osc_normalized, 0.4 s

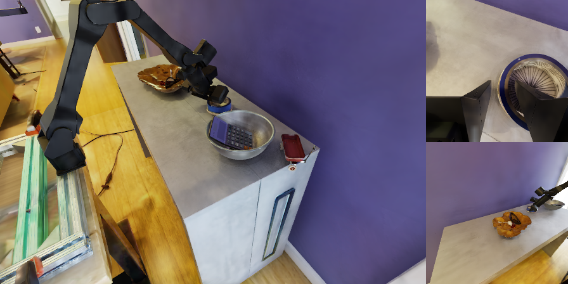R 501 119 29, 49 21 -85, 36 -93 -2, 33. Camera 129 -529 434, 38 67 -64, 84 -54 -6

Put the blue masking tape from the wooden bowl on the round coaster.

[-0.080, -0.018, 0.214, 0.000, 0.000, 0.000, 0.28]
